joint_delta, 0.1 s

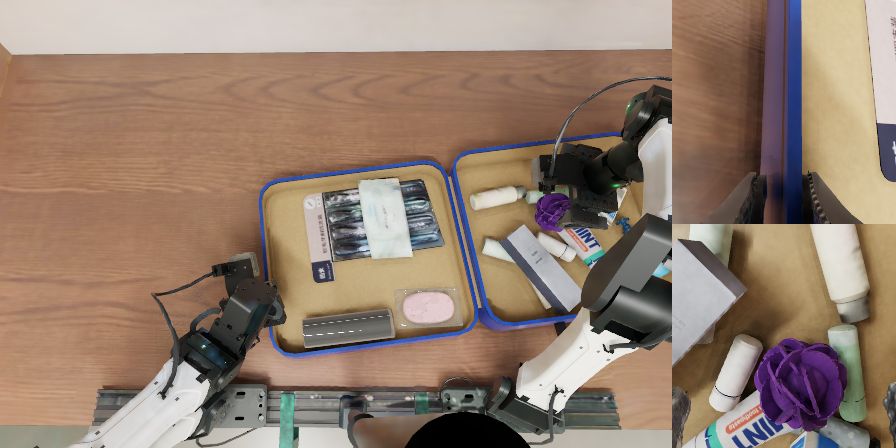R joints -23 116 98 -77 -12 -109, 349 -362 132, 0 23 -97, 100 -9 -2, 94. L joints -35 50 7 -7 -12 -45, 206 160 44, 64 -16 -75, 14 -94 32, 15. Camera 18 16 914, 34 2 -94, 1 -100 -2

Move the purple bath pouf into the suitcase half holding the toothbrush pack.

R486510529493511486501 L500500500500500500493
